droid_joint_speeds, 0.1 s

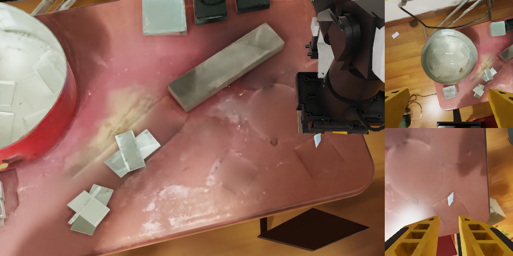R joints 11 95 62 -54 2 11, 290 -177 59, 6 -1 -100, -1 -100 1, 22. L joints 12 77 98 -84 6 11, 274 271 308, 47 0 -88, 0 -100 0, 94. Camera 0 0 701, 40 -1 -91, 0 -100 1

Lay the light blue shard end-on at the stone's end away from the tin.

[-0.06, 0.13, -0.16, 0.32, -0.06, 0.11, 0.78, 0.00, 0.00, 0.00, 0.00, 0.00, 0.00, 0.00]
